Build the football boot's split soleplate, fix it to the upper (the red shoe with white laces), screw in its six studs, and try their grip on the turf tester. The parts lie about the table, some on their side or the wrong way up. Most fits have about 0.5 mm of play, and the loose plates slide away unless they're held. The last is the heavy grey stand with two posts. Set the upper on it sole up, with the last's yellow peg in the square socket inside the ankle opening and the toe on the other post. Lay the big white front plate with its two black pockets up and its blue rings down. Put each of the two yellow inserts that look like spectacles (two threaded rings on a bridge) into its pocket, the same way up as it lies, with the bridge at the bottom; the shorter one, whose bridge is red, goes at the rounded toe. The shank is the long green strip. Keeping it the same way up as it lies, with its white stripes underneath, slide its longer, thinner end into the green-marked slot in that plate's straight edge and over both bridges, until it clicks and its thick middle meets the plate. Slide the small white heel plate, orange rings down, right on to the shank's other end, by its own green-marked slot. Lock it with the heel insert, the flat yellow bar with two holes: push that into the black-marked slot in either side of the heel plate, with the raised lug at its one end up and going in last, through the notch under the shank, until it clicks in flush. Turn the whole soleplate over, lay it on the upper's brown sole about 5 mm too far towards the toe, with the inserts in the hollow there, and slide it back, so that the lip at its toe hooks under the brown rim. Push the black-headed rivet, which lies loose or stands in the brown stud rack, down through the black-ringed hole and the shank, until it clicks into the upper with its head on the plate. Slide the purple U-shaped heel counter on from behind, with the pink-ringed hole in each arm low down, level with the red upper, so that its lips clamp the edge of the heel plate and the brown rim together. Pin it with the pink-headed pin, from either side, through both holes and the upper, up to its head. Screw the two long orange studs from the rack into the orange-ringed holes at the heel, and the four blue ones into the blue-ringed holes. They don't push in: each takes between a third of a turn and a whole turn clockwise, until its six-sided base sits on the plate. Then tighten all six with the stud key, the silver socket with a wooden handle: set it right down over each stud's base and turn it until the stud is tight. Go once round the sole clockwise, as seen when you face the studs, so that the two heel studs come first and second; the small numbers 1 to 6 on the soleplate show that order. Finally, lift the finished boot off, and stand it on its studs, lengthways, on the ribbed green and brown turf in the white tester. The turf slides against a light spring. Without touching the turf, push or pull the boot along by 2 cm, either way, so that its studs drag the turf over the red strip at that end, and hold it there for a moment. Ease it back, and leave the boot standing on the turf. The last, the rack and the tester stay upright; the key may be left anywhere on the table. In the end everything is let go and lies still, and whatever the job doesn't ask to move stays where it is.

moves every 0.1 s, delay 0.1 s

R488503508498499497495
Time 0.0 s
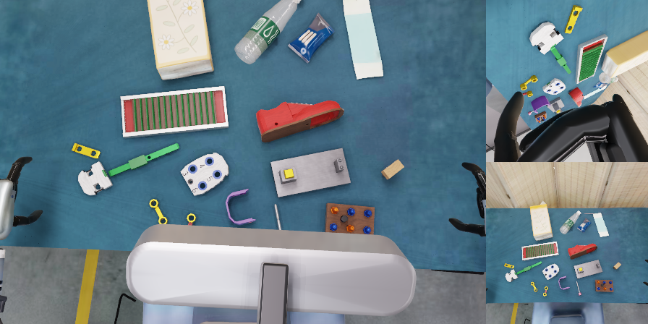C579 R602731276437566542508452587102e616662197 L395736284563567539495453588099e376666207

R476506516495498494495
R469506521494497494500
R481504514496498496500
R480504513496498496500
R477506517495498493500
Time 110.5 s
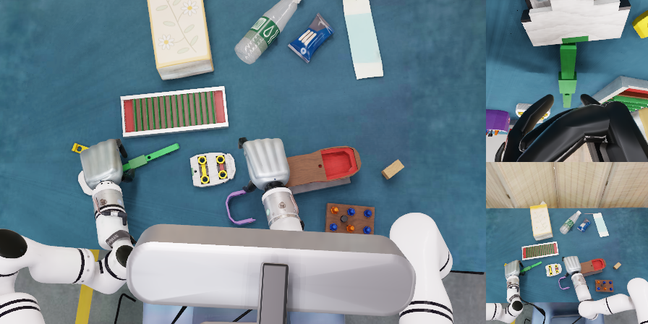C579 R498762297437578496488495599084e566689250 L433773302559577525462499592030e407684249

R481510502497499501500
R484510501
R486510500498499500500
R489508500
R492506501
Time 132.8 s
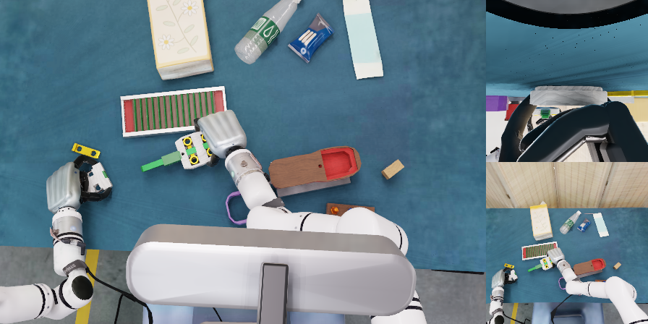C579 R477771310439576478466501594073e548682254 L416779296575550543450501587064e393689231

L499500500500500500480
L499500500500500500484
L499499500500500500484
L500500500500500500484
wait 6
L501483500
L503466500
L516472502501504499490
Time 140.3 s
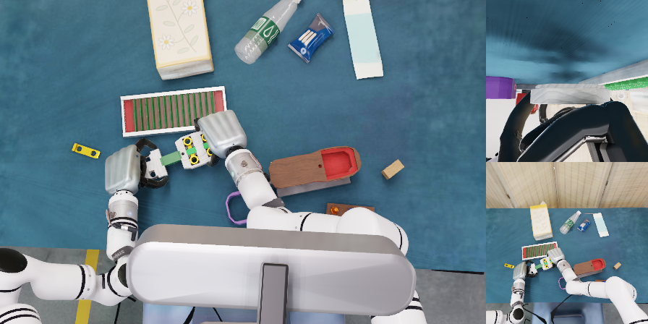C579 R477771310439576478466501594073e548682254 L451771301582549531464501593071e404690242

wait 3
L495486498
L490472496
L485465496
L485465496
L490480498
L495493500
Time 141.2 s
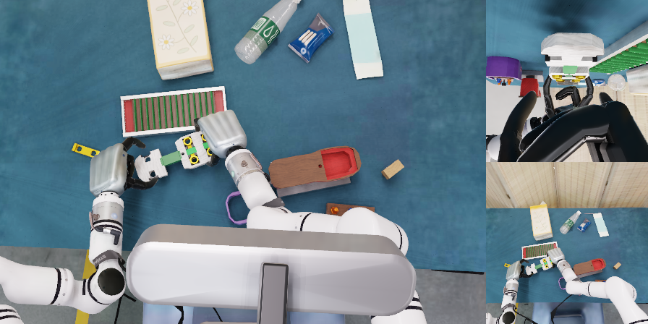C579 R477771310439576478466501594073e548682254 L446758299582548531464501593071e398682242

hold
hold
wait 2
R499500491500494500490 L487504504500505506496
R497500483500487500490 L475507507500510511500
R498501480500483500490 L467507510500512514495
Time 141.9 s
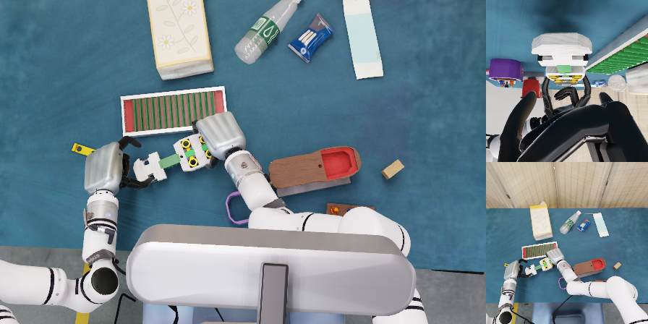C579 R476770308440576474461501592073e549682254 L443758300581552527468499595071e396678242

R500501482500484500490 L468507510500512514500
R500501480500484500490 L469508510500512514492
R499501479500483500490 L469508509499513514493
R500500489500490500490 L469508509499513514492
R503501498501497499490 L468508510500512514495
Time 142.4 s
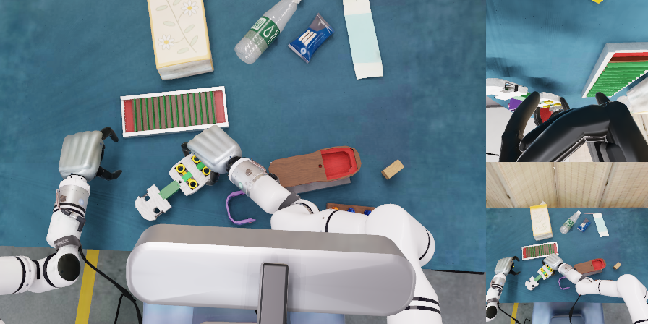C579 R474771297449575458437500578073e558683254 L427762305570571511490494599061e393669243

R502499502 L469508509500512514492
R502500502 L469508509500513514494
R502500501 L469508509499513514491
L468509508499512514494
L481505506500507509500
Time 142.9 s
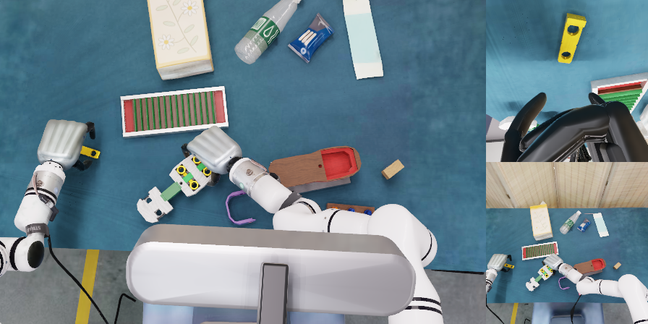C579 R474771297450575458436500577073e559683254 L412766310552585498513495599046e393666244

L484505504500507508495
L486506504499508507494
L482506505499507508500
L490504503500505506500
L495507501500504504500
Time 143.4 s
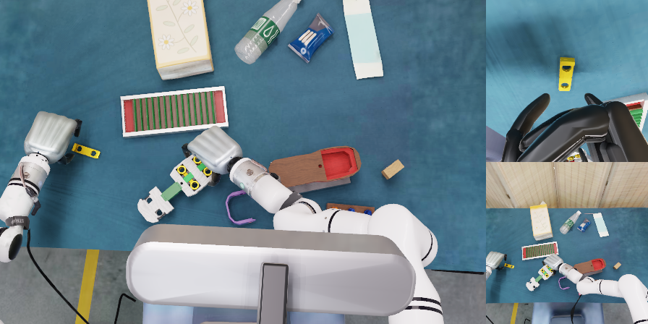C579 R475771297450576458436500577073e559683254 L403768313541591493524497597039e393666244

L497509501500503503500
L496509501499503503500
L497508500499503502500
L497507501500503502500
L497508500500502502500
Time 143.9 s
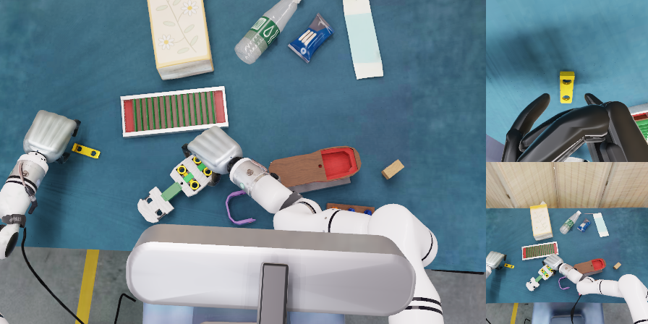C579 R475771297450576458436500577073e559683254 L400771314535593491529499596039e394669244

L497508500500502502500
L499505500
L501503500
L501501500
L502501499
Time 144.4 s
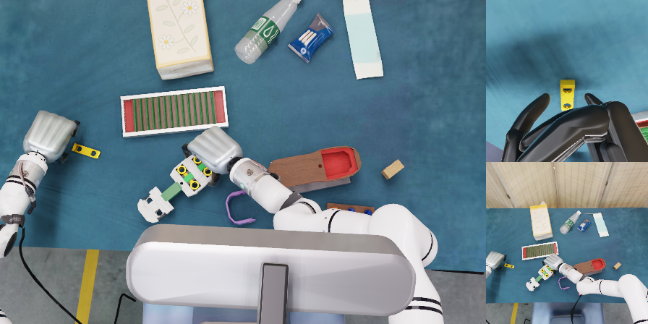C579 R475771297450576458436500577073e559683254 L399773314533594490532499595039e395672244

L501501499
L501501500
hold
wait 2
L501507499
L501511499499500500500
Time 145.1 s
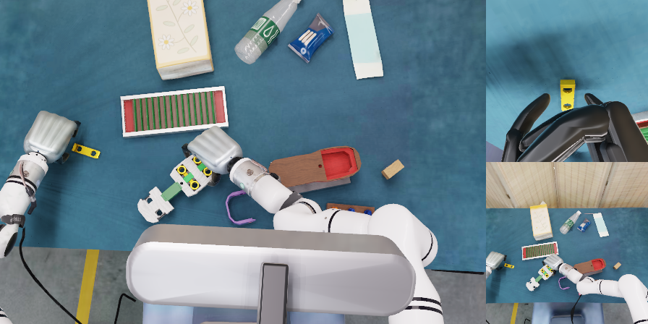C579 R475771297450576458436500577073e559683254 L399774314533594490532499595039e395673244

L501512498
L500508499
L500507499
L501507499
L501508499
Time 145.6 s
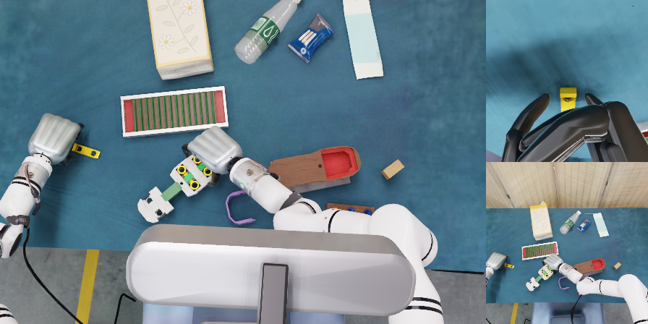C579 R475771297450576458436500577073e559683254 L399778314533594489532500595039e397677244

L501508499
L500505500499500501481
L499503500499500500481
L499502500500500500476
L499502500500500501484
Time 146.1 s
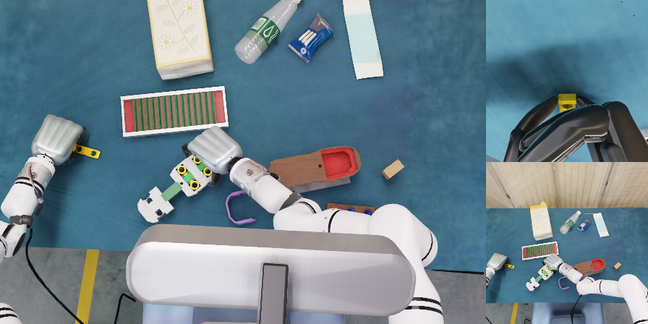C579 R475771297450576458436500577073e559683254 L400780314532594489532500595018e398679244

L500502499500500500486
L500502499499500500486
L500502498499500500486
L500502498
L500501498
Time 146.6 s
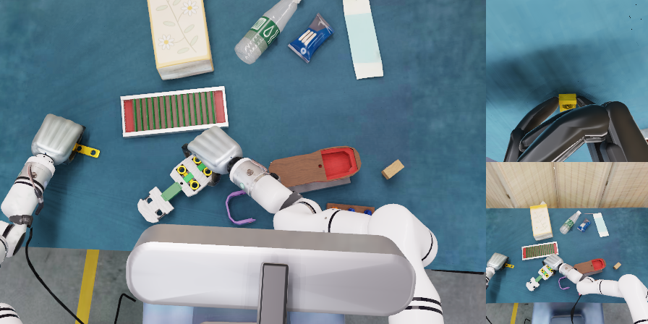C579 R475771297450576458436500577073e559683254 L400780314532594489532500595018e398680243

L500501498
L500501498
hold
hold
L501486499
L502470498500501500490
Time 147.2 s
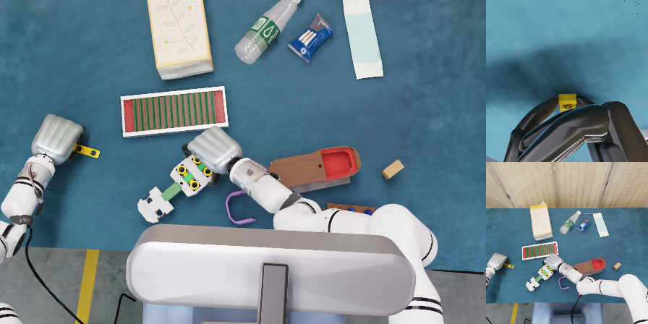C579 R475771297450576458436500577073e559683254 L400780313532594488532501595018e398678244

L514468499502507499490
L525477497504513499490
L521490496502511500490
L520492496502511500490
L527492494503515499490
